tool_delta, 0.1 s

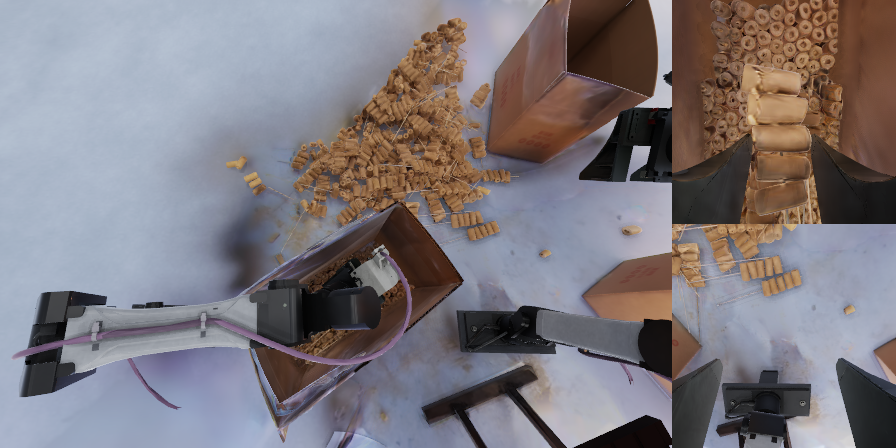R 467 414 213, -1 89 46, 100 2 -2, 87. L 38 598 25, 55 78 31, 55 -5 -84, 44. Camera 830, -1 96 28, 100 1 0

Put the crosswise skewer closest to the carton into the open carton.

R500500500500500500501 L476492512509500501493
